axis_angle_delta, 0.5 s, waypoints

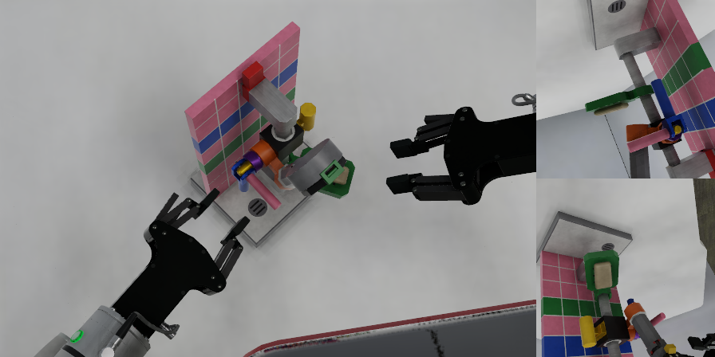R 297 -105 288, 17 82 -54, -92 33 22, 33. L 291 70 238, 70 -69 -19, 71 62 33, 32. Camera 100 55 831, 35 -6 -93, -16 -99 0

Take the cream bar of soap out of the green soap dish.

right position: 4.4 1.5 -3.4; rotation: -0.97 0.22 0.10 25.4; gripper: 3.3
left position: 0.0 0.0 0.0; gripper: 3.3
